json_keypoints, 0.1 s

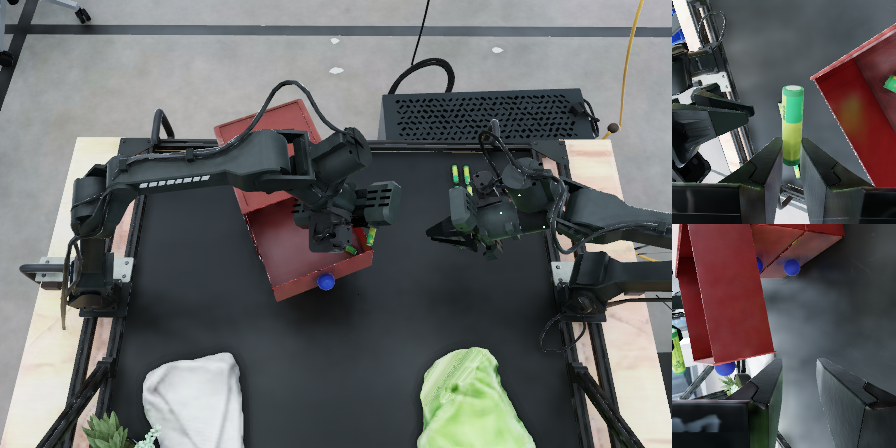R 63 -166 193, 1 86 -51, 0 -51 -86, 19. L 60 -53 248, -4 -61 -79, 23 77 -60, 9. Camera -309 -5 1037, 42 1 -91, 1 -100 -1
{"right": {"points": [61.8, -268.9, 254.9, 62.7, -156.0, 209.8, 62.8, -175.9, 176.6]}, "left": {"points": [64.5, 19.8, 343.6, 62.9, -41.9, 239.7, 56.2, -64.3, 257.2]}}

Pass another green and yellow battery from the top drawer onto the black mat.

{"right": {"points": [57.3, -265.3, 258.9, 58.3, -149.5, 221.9, 58.4, -167.2, 187.2]}, "left": {"points": [64.7, 16.4, 344.2, 62.7, -51.7, 244.9, 59.1, -66.9, 257.4]}}
